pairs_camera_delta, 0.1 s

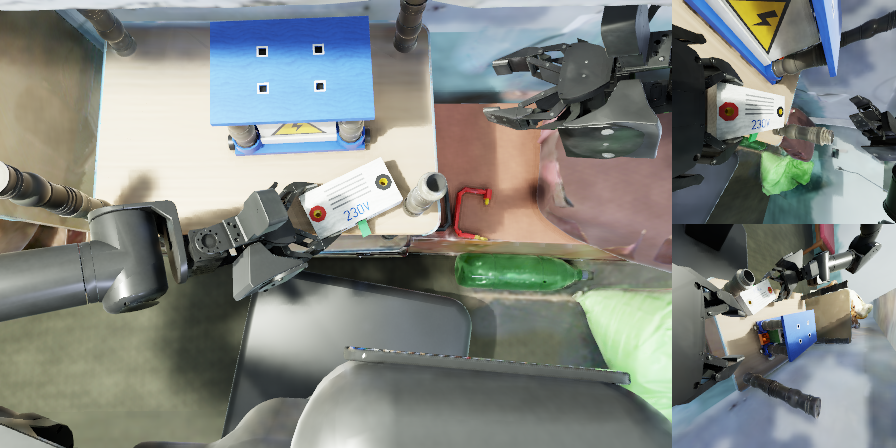R 213 -177 570, -79 -11 60, 25 -96 15, 60. L -18 -21 709, 78 -29 55, 44 89 -14, 80. Camera 730, 0 -16 -99

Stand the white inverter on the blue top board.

R: position x=+0 y=+0 z=+0 grip=+1 | L: position x=-3 y=-3 z=+0 rotation rx=+0.2 ry=-0.2 rz=-0.6 grip=-14
